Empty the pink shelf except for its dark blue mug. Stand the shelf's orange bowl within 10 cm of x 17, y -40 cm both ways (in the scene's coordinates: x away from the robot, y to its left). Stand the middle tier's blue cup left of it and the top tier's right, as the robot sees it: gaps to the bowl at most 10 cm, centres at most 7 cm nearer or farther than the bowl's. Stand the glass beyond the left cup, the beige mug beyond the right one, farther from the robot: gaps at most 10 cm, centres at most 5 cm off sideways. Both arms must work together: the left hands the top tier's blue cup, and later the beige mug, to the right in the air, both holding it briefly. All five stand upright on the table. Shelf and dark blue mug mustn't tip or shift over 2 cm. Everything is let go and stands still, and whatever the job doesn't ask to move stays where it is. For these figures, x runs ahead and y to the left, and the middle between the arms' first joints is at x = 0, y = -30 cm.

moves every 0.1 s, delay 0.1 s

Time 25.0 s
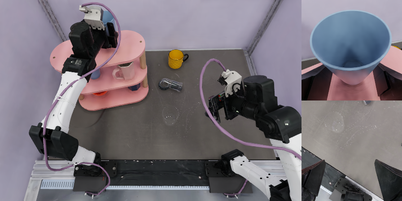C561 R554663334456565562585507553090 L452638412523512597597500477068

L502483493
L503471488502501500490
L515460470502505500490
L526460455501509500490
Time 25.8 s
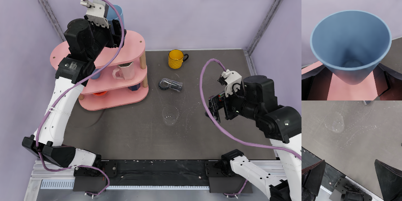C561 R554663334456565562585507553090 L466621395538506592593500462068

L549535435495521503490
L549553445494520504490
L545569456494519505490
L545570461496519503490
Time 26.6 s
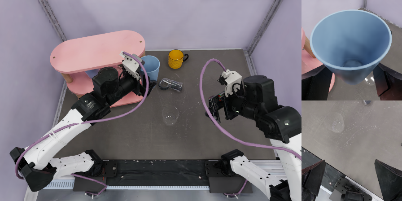C561 R554663334456565562585507553090 L495652360572517568569500427068

L544552462505520495490
L544552462505520495490
R491494502500495500482 L544549463505519495490
R483488504499490501482 L546546466504518495490
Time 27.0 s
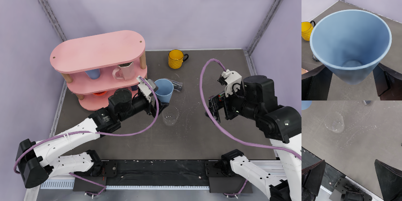C561 R554663334456565562585507553088 L508672348584516552553499415068

R470485507499486502470 L544534471504515495490
R460485508499482503482 L542522475504512494490
R459494505499484502480 L535507482504507494490
R462498504501488503491 L529499488504504494490
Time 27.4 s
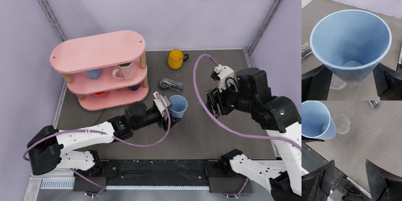C561 R547661336450567555579509561055 L522685339591516539540499408068

R470498504503494503494 L516496495503501496490
R478498504504498504500 L508493501503499496490
R487500505503501502500 L502489503503498497490
R492502505 L501489503503499497490
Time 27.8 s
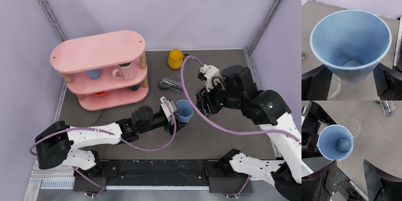C561 R538661336444566549572510568048 L527687336592514536536499407068

R495501504 L501492502502499498490
R496501503 L501493501
R496502502 L501494501
R496502502 L500496500
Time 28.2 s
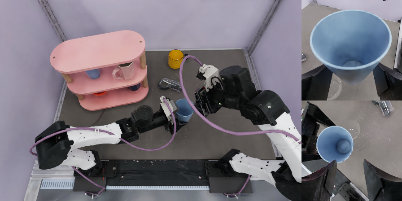C561 R537661337445566551574510567048 L528686337592512537537499407068

R496502502 L500497500
R498501501
hold
hold
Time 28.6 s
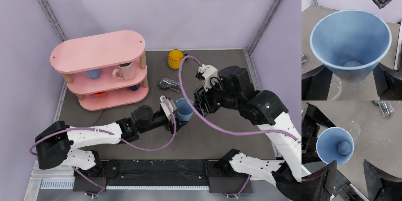C561 R536661338444565551573510567048 L528685337592511537537500407068

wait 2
R495511505496500497500
R490521511493500494500
R486530516489500491500
R486533518489500490500
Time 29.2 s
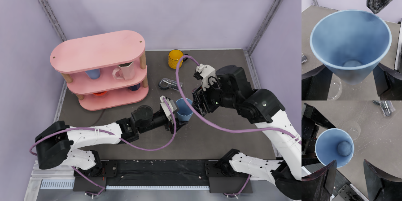C561 R535664339446568549574510567048 L528685337592511537537500407068

R489528515491500492500
R492519511494500494500
R497505504498500498460
R499500502500500499460
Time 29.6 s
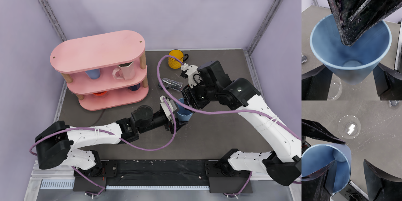C561 R531674344453578541575511566043 L528685337592511537537500407068

R499498501500500500464
R501498500501500499490
R501498499500498499492
R501498497500497499493
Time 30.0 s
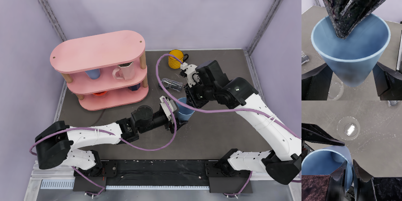C561 R531674345454578542577511563009 L528685337592511539539502408068

R502498498500497499493 L500500498
R501498497500496499493 L500500498
R501498497500496499493 L500500498
R501498497500496499493 L500500498
R501498497500496499493 L500501498
R501499497500497499493 L501501498
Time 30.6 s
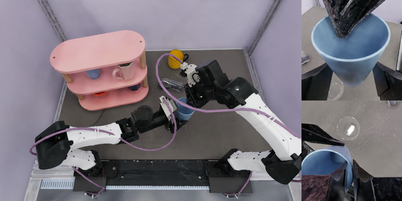C561 R531674345454578542577511563009 L528685337592511539539501408068

R501500497500497499493 L501502498
R501500497 L501502498
R501500497 L501502498499501500522
R501500497 L501502498499501500522
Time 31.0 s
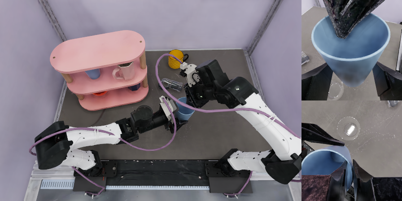C561 R531674345454578542576511564009 L528684337592511539539501408068

R501500498 L501503499499501500521
R499498502500504502494 L499502502
R498496506501507504494 L498502504
R497496506501508504494 L498503504
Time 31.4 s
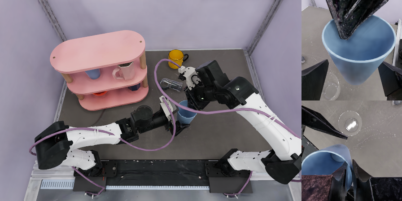C561 R531675343453580537571509570007 L528684336593511536536498407088

R497496506501507504494 L498503504
R511496511501507503494 L487503499
R525497515501506503494 L476503494
R548508512501510500494 L454502496502496499500
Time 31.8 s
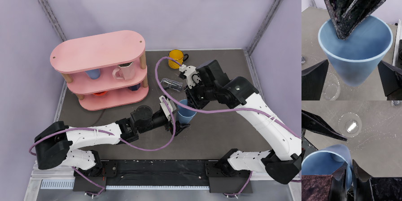C561 R532674344453579539574510567007 L527684335593510536536499407088

R562519504501511497494 L438502501503494497500
R568536486499514495494 L428504515503489494500
R568547476497517494494 L427505526504486493500
R565553471495521494494 L431506530504485493500
